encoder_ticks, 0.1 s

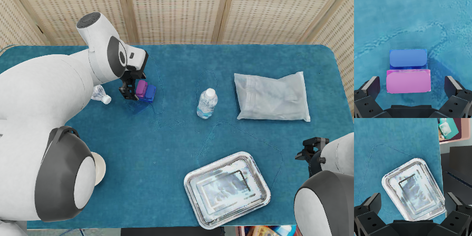R joints 0 -41 0 -153 1 113 46, 331 -250 300, 0 1 -100, -100 3 0, 85. L joints 0 37 -1 -100 -22 131 69, 647 199 58, -6 -29 -96, -99 14 2, 85. Camera 227 30 877, 36 2 -93, 9 -100 1
2043,1587,2044,302,2055,3329,2573,85,2051,2467,2042,906,1798,3543,2829,85

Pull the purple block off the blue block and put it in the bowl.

2043,1587,2044,302,2055,3329,2573,85,2044,2478,2042,901,1796,3576,2821,85
